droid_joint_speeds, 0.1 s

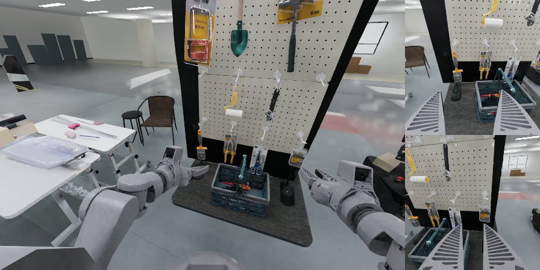R joints -128 6 18 -162 13 -47 1, 200 -343 432, 93 -15 -33, -18 -98 -6, 42. L joints 99 8 10 -144 -3 63 -8, 300 71 376, 83 -33 -44, -36 -93 2, 119. Base. Camera -231 23 821, 87 1 -50, 1 -100 0

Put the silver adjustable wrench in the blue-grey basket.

[0.68, -0.30, 0.47, 0.31, 0.36, -0.19, 0.54, 0.63, 0.00, 0.00, 0.00, 0.00, 0.00, 0.00, 0.00, 0.01, 0.000, 0.000, 0.00]
